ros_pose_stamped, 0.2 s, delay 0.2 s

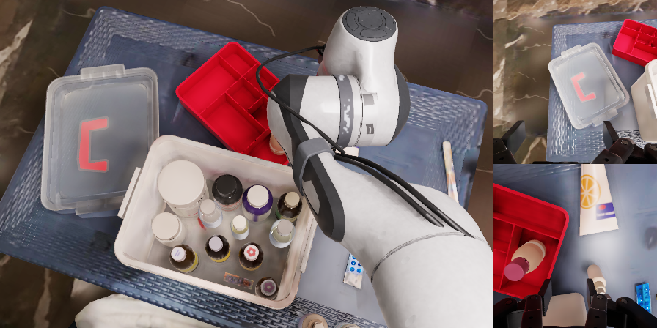R 647 -128 150, -8 0 -100, -14 -99 1, 43. L 351 401 397, 50 -1 -86, -3 -100 -1, 88. Camera 297 -89 999, 29 9 -95, 31 -95 0
right_pose: {position: {x: 0.6467, y: -0.1278, z: 0.1501}, orientation: {x: 0.997, y: -0.069, z: -0.041, w: 0.001}}
right_gripper: {position: 0.0435}
left_pose: {position: {x: 0.3513, y: 0.4013, z: 0.3966}, orientation: {x: -0.965, y: 0.018, z: -0.260, w: 0.001}}
left_gripper: {position: 0.0884}

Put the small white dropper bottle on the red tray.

right_pose: {position: {x: 0.6037, y: -0.1730, z: 0.1454}, orientation: {x: 0.989, y: -0.130, z: -0.071, w: -0.006}}
right_gripper: {position: 0.0437}
